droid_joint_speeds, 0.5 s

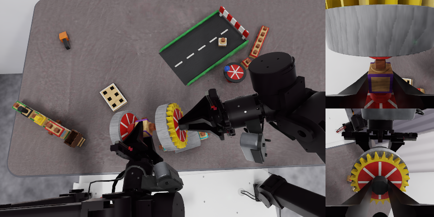R joints 36 71 81 -52 -50 -109, 173 -23 339, -7 90 -43, 28 43 86, 24. L joints -89 73 69 -62 -73 -1, 175 72 291, 96 -10 -28, -29 -42 -86, 31. Camera 76 32 765, 30 -1 -95, -5 -100 0

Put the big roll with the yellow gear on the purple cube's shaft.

[0.00, 0.01, 0.02, -0.03, 0.00, -0.02, 1.00, 0.00, -0.01, -0.01, 0.02, 0.01, 0.03, 1.00]
